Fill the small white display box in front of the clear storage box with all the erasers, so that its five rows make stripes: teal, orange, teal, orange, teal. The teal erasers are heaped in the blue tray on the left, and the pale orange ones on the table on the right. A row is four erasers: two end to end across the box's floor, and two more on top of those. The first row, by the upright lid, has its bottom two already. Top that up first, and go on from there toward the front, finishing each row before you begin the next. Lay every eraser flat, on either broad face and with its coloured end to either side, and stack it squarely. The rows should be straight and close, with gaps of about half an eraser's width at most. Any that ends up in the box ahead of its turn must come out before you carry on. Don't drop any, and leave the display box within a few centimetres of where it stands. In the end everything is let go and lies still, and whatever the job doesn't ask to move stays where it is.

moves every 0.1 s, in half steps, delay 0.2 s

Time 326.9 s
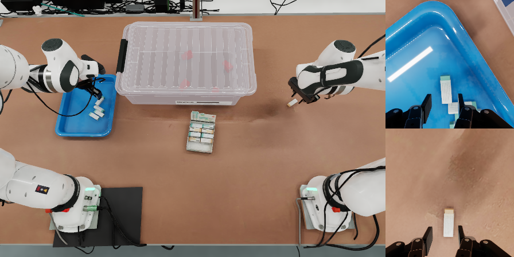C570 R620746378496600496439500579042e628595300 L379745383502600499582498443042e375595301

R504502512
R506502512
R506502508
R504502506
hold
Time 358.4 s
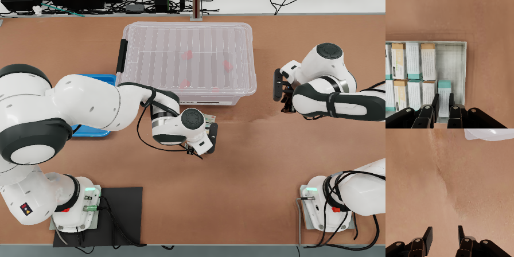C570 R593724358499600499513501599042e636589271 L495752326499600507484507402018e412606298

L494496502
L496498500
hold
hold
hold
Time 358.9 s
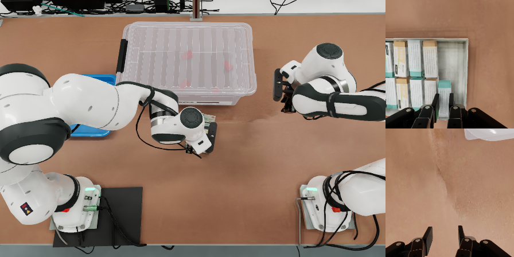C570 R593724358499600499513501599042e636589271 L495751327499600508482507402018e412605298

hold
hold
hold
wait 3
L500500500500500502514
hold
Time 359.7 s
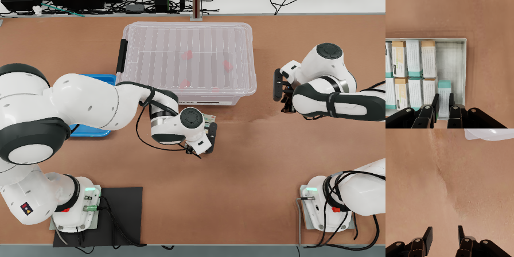C570 R593724358499600499513501599042e636589271 L494751326499600507482507402018e412605298

hold
L504500502500500500495
L506488500500500500490
L506476500500500500491
L500446500498500498500
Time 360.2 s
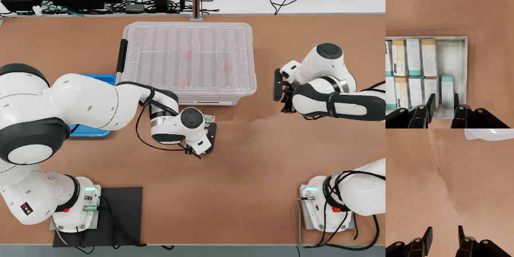C570 R593724358499600499513501599042e636589271 L494751326497600507482507402026e411605298

L494420500
L464428500496502498500
L432446500494504498500
L404470496494506498500
L414488494494504498500
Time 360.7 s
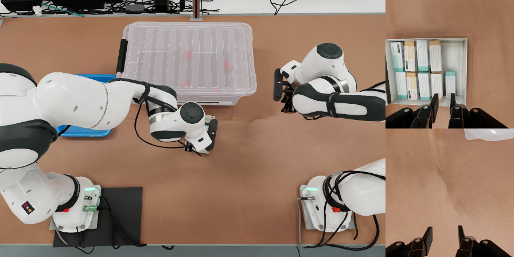C570 R593724358499600499513501599042e636589271 L493742327498600507481506402022e406601295

L414494494494504496500
L420494496494504494500
L414494498494504492500
L430494500496502492500
L426492506498502492500
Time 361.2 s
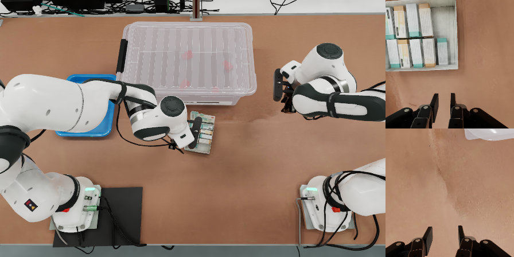C570 R593724358499600499513501599042e636589271 L476740327495600503477501403022e397596289

L424490510500504492500
L418490516498504492500
L432492516500504492500
L428492522502504492521
L426492526502504492521
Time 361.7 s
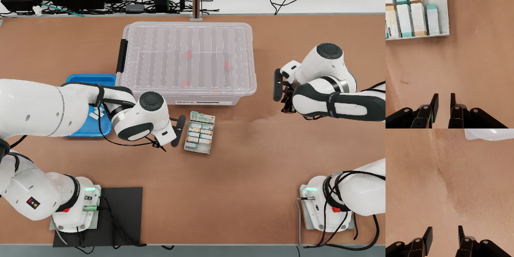C570 R593724358499600499513501599042e636589271 L461740328496600499474498403022e390592284

L418492530502504490518
L432490528504502490505
L430490530504502492500
L428490530504502492500
L420490534504504492500
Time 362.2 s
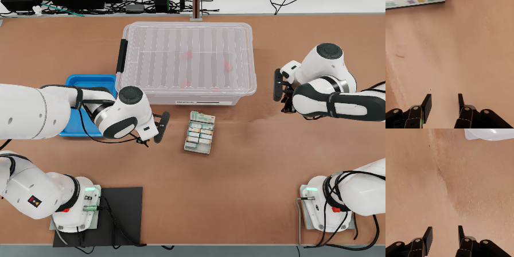C570 R593724358499600499513501599042e636589271 L446740332496600498471497404042e384591279

L434492530504502492500
L432492532504502492500
L430490534504504492500
L422490538504504492500
L436490534506502492500
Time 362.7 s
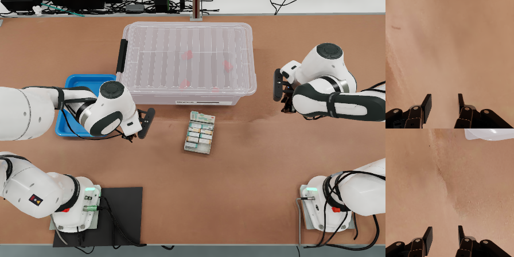C570 R593724358499600499513501599042e636589271 L432740336496600498468497405042e379590275

L432492536506502492500
L430492538506504492500
L420492542506506494500
L412494546506506494500
L408494548508508494500
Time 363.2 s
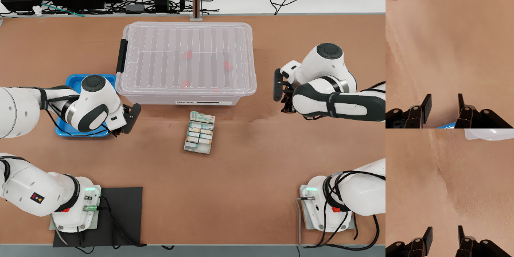C570 R593724358499600499513501599042e636589271 L418739341497600497466496406042e375589273

L428496540508508494500
L432496538508508496500
L432498536506508496500
L432500538506510496500
L430502538506510496500
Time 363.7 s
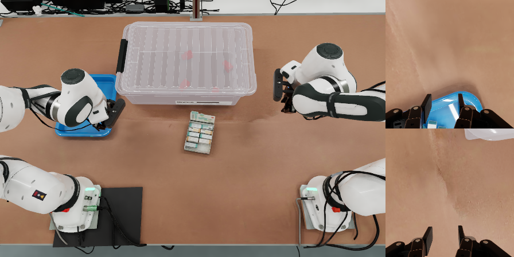C570 R593724358499600499513501599042e636589271 L403740347499600497462497408042e371589273

L438504536506510496500
L446506534506510496500
L464506528506508496500
L468510526506508498500
L470514526506508498500
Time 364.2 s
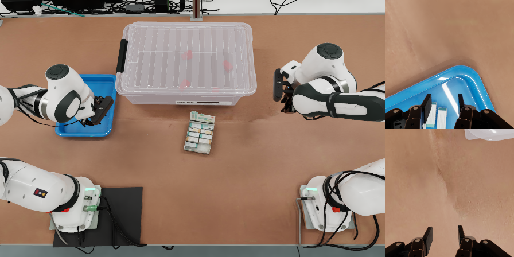C570 R593724358499600499513501599042e636589271 L392740351500600497456497410042e369589273

L474514524506506498500
L474518524506506500500
L476520522504506500500
L476522522504506500500
L480520520504506500500
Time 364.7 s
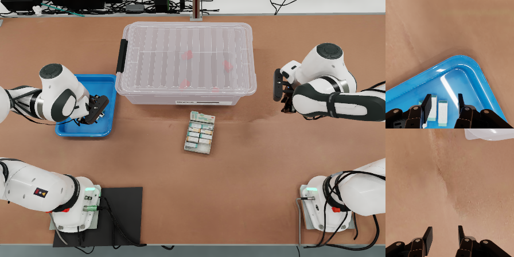C570 R593724358499600499513501599042e636589271 L388740353501600498452499412042e369589274

L482524522
L484526522
L486524522
L488522520
L488516520
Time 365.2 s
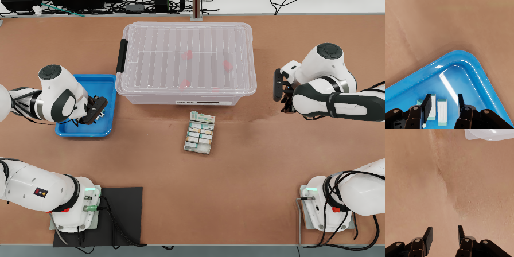C570 R593724358499600499513501599042e636589271 L386742353501600498450499414042e369589277

L490512520
L490510520
L490508520
L492508516
L496508512
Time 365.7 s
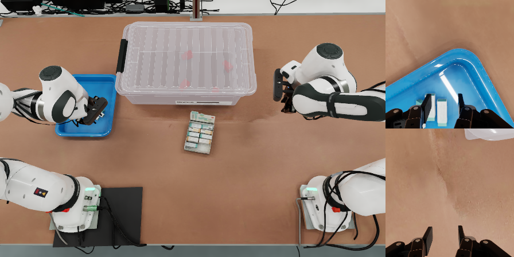C570 R593724358499600499513501599042e636589271 L385744354501600499450499414042e369590279

L500504508
L504502506
L504500504
L504498500
L502498498
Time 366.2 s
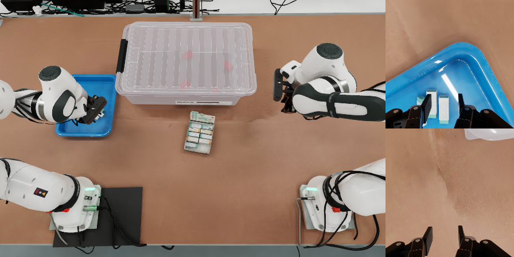C570 R593724358499600499513501599042e636589271 L384745356501600500450500414042e370590281

hold
hold
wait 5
L500514494500500500460
L498530492500498502460
L498540492502498502462
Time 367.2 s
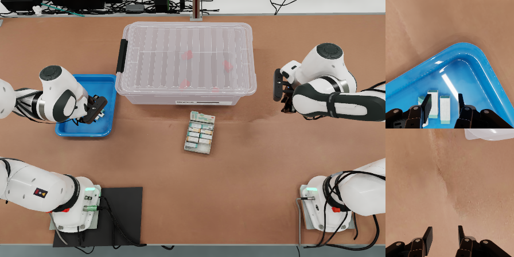C570 R593724358499600499513501599042e636589271 L385745356501600500449500414041e370590282

L496546492500498502479
L498544494500498502495
L498538498
L500532500
L502528500
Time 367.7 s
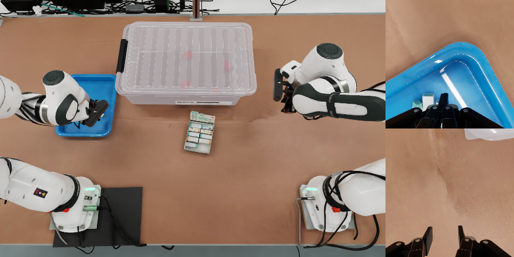C570 R593724358499600499513501599042e636589271 L384750355500600500449500414001e372591287

L502528502
L502528504
L494524508
L486520512
L480514518
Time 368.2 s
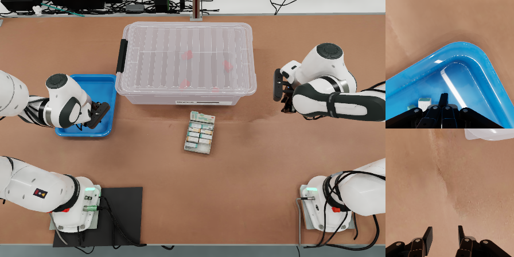C570 R593724358499600499513501599042e636589271 L384754354500600501450500414001e374592292

L474510522
L470508524
L468506522
L466508520
L466510520
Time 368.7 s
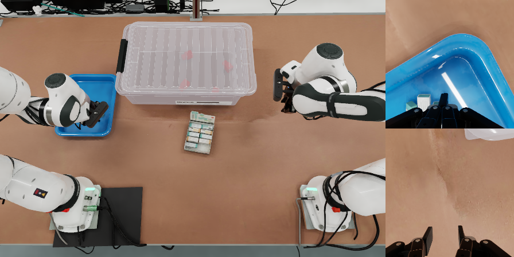C570 R593724358499600499513501599042e636589271 L381755357500600501450501414001e374593294

L466510518
L468508518
L480496512
L490486506
L494470502
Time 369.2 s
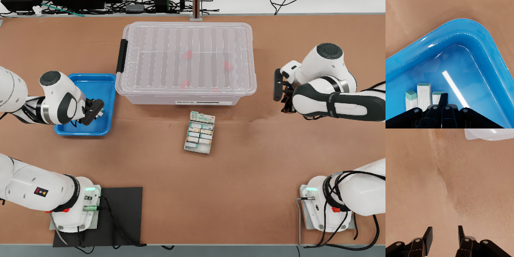C570 R593724358499600499513501599042e636589271 L377754359500600502450501413001e373593295

L496454500
L488446508498498500540
L478444514498498498540
L470454518500496498539
L468466518498498498525
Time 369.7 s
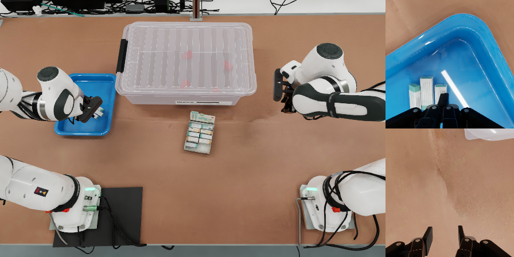C570 R593724358499600499513501599042e636589271 L375751361499600501449500414010e372592292

L472478512498500500512
L476484510
L480486510
L480486510
L484488506
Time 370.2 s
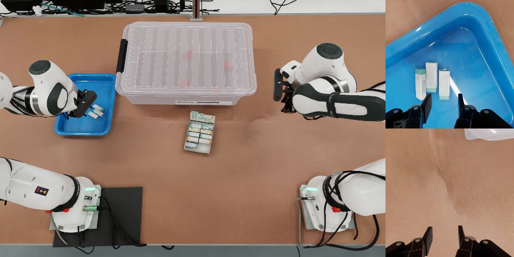C570 R593724358499600499513501599042e636589271 L371747364499600501451501413042e370591289

L482490506
L482490508
L482490508
L484492506
L488494502
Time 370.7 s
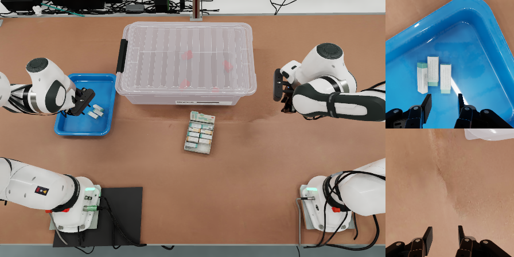C570 R593724358499600499513501599042e636589271 L369746366499600501451501413042e369591289

L492496500
L492496498
L494496498
L494496500
L498496500
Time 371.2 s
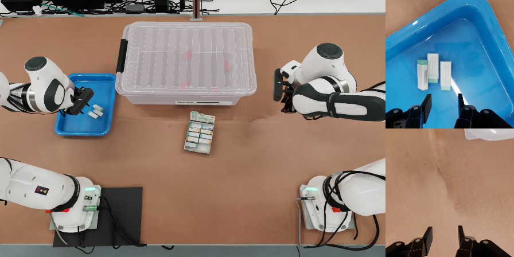C570 R593724358499600499513501599042e636589271 L368745367499600501450500413042e369591289

hold
L506498500
L506500498
L506500498
L504500498
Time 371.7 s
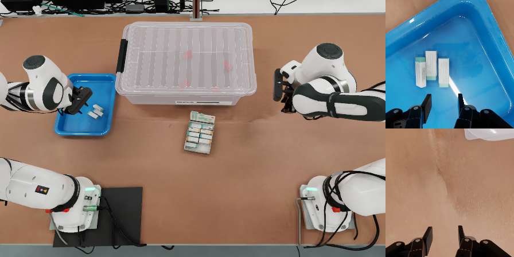C570 R593724358499600499513501599042e636589271 L367745367499600500450499414042e369591289

hold
hold
hold
hold
L520500496500500498491
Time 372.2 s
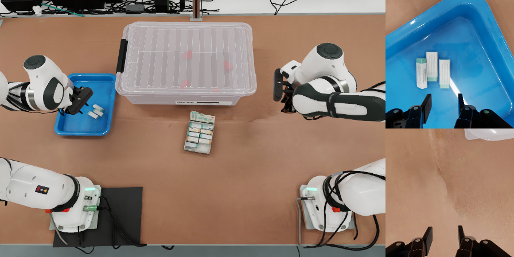C570 R593724358499600499513501599042e636589271 L367745367499600500450499413042e369591289

L540502492500502496491
L560504488500504496492
L574506484500506496500
L580506482502506496500
L582506482502504496500
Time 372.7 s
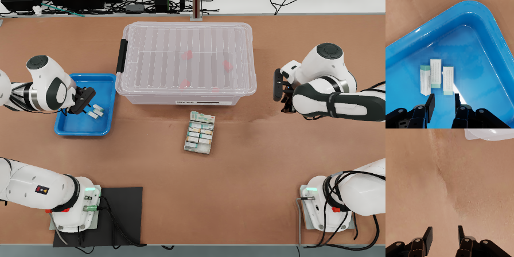C570 R593724358499600499513501599042e636589271 L372745366501600500449500414033e370591289

L570512486
L558520490
L538528494
L520536498504496502500
L508542500504494502500
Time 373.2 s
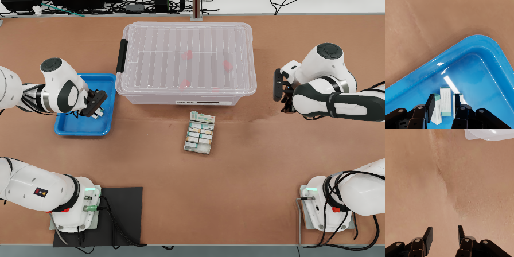C570 R593724358499600499513501599042e636589271 L385746364503600499446501416033e373591289

L504544504504494504500
L504544504502496504500
L504540504
L506538506
L504534508502496502500
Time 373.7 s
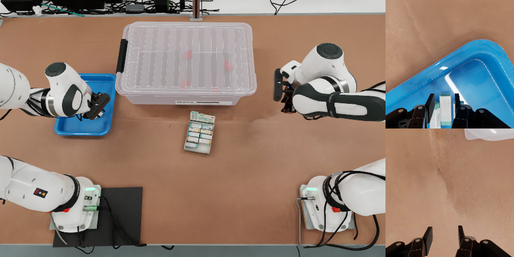C570 R593724358499600499513501599042e636589271 L386750363503600499447501415033e375592293

L504532506
L502532506
L502526506
L500522508
L500518508
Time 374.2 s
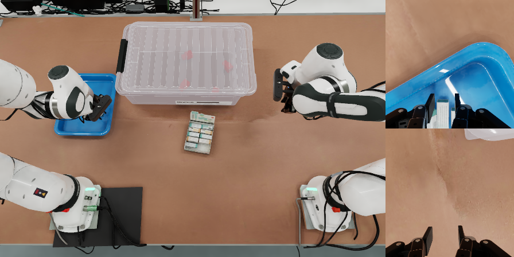C570 R593724358499600499513501599042e636589271 L387754362503600499449501414033e376593296

L500516510
L500514510
L500514510
L500514508
L502512506
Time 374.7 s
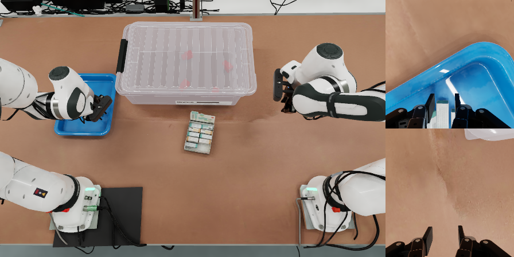C570 R593724358499600499513501599042e636589271 L386755362503600500449501414033e377594297

L502508504
L500502504
hold
L498496502
L498496500
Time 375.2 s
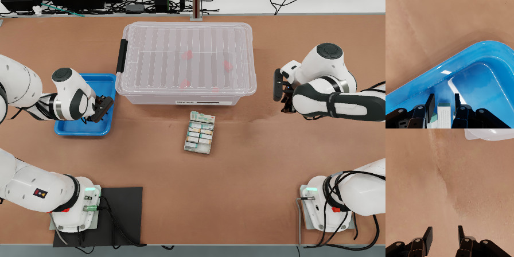C570 R593724358499600499513501599042e636589271 L387757363502600500448501414033e378595300

L498496498
L498496498
L498496498
L500496498
L500496496
L500496496
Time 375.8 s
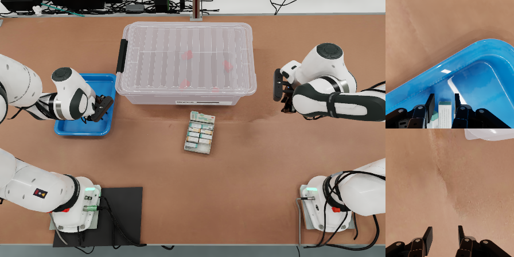C570 R593724358499600499513501599042e636589271 L386757363502600500449501414033e378595300

L500496496
L496496500
L492496502498500502500
L488494504
L486494506
L486494508500502504500
L486494508
L488496506
L494496502
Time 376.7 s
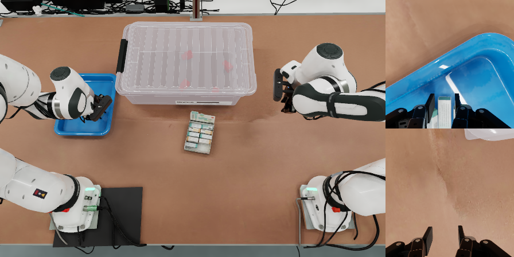C570 R593724358499600499513501599042e636589271 L385756364501600501449501414033e378595300

L498496502
L498498500
hold
hold
hold
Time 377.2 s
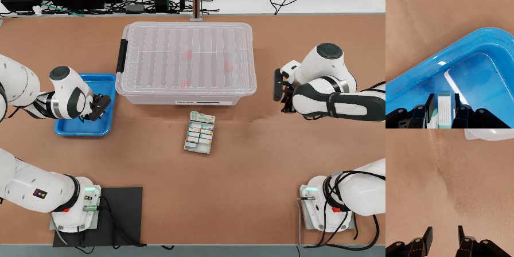C570 R593724358499600499513501599042e636589271 L384756364501600501448501415033e377595300

hold
hold
hold
hold
hold
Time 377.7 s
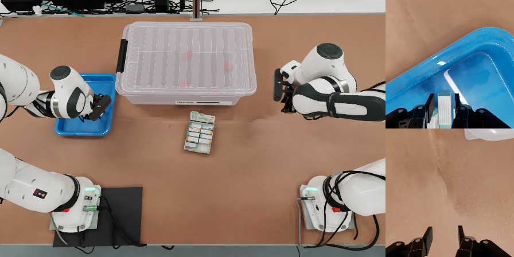C570 R593724358499600499513501599042e636589271 L384756365500600500448500414033e377595300

hold
L492498504
L484498508
L476496514
L472498516
L478498512
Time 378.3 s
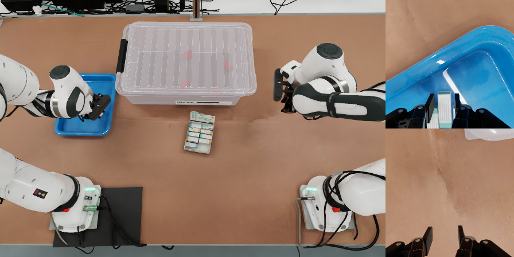C570 R593724358499600499513501599042e636589271 L383756365500600500449500414033e377595300

L480500510
L482502510
L482502510
L480504510
L478504510
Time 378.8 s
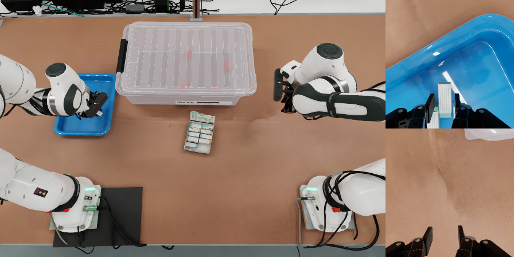C570 R593724358499600499513501599042e636589271 L379755367500600501450500413033e376595300

L478506510
L484506508
L488508504
L494508502
L496508502
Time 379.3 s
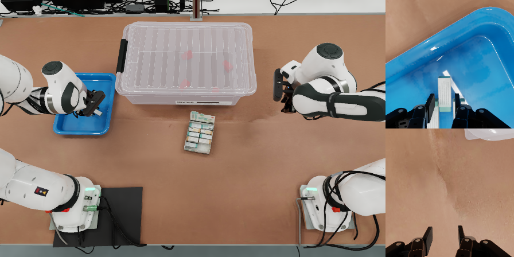C570 R593724358499600499513501599042e636589271 L377755369500600501450501413033e375595301

L498508502
L498508502
L498508502
L498508502
L498508502
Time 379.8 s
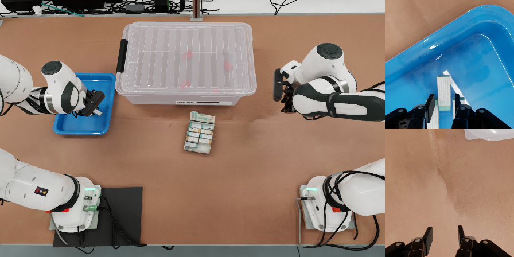C570 R593724358499600499513501599042e636589271 L376755369500600501449501414033e375595301

L500508502
L500508502
L500506502
L500506500
L502506500
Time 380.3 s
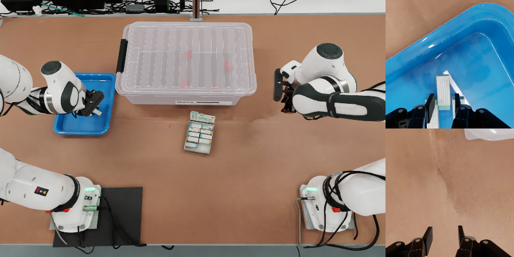C570 R593724358499600499513501599042e636589271 L376755369500600501448501414033e375595301

L504506498
L506506496
L508506492
L510506490
L514506488
L516506486
L518506484
L520506482
L520504482
L520504482
L520492482
L520480482
L524466478
L528454474
L534442470
L538432470
L530440474
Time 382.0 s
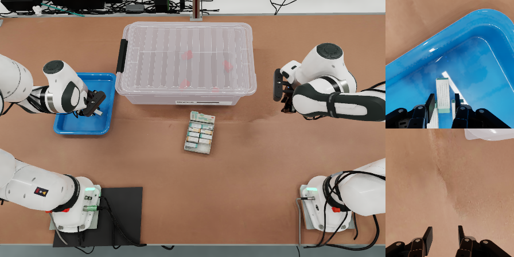C570 R593724358499600499513501599042e636589271 L378754368499600499448499415033e375595300

L520452474
L512464476
L508474476
L506476478
L506476480
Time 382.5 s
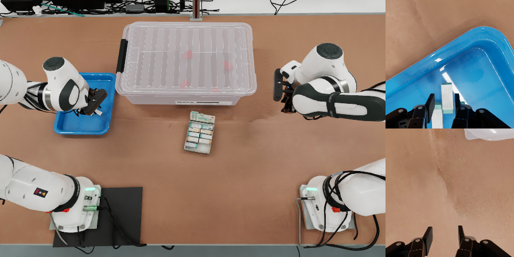C570 R593724358499600499513501599042e636589271 L381749367500600499448499415033e374593294

L506476484
L506476492
L504478500
L502484504
L500492506
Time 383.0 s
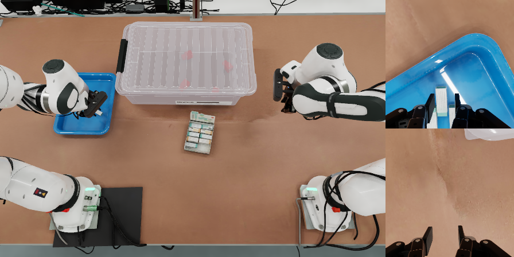C570 R593724358499600499513501599042e636589271 L382747364499600499448499414033e373592290

L500500506
L500506506
L500508504
L500508504
L500508504
L498508504
L498508504
L498508504
L498506506
L500504508
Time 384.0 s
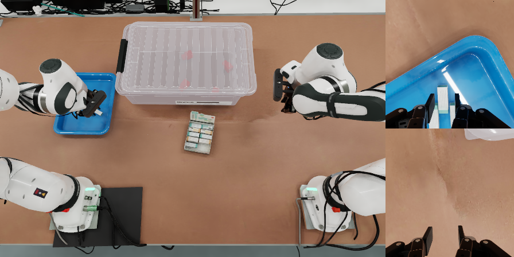C570 R593724358499600499513501599042e636589271 L382745364500600500448501414033e371591287

L500502508
L500500508
L502500504
hold
hold
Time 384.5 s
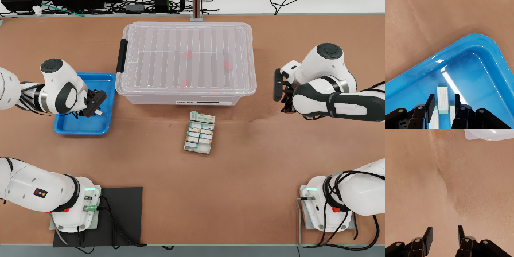C570 R593724358499600499513501599042e636589271 L382746364500600500448500414033e372591289

hold
L496506510502498500500
L490514522504494500500
L490524522504494500500
L488532518504494500500
L490534510
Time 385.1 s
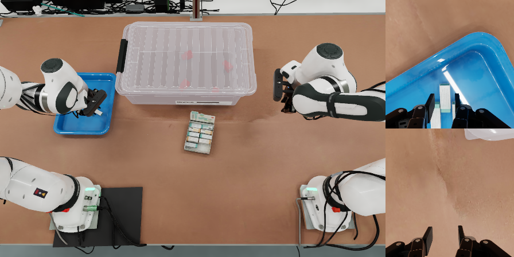C570 R593724358499600499513501599042e636589271 L382747366500600502449501414033e372592290

L492534506
L494522504
L498518504
L500514504
L502514502
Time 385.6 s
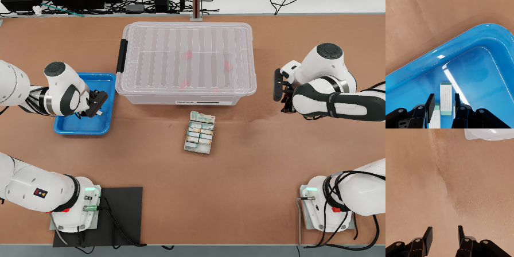C570 R593724358499600499513501599042e636589271 L380752367499600503452502412033e375593296

L502516500500502500500
L502516496
L502516494498500500500
L502512496
L504508498
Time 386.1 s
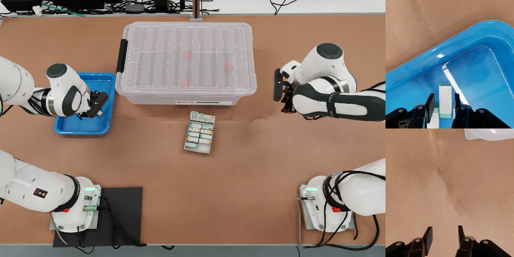C570 R593724358499600499513501599042e636589271 L380754367498600503452501412033e376594299

L504504500
L504502500
L506500500
L506500500
L504500500
hold
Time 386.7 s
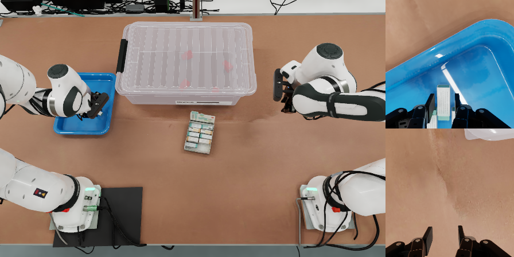C570 R593724358499600499513501599042e636589271 L380755367498600502452501412033e376595300

hold
hold
hold
hold
L498500500500502500467
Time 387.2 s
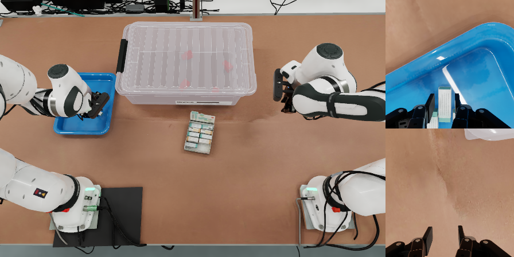C570 R593724358499600499513501599042e636589271 L381755367498600502453501412033e376595300

L498500498500502500467
L498500498500500500470
L498500498500500500481
L498500498500500500482
L498500498500500500482
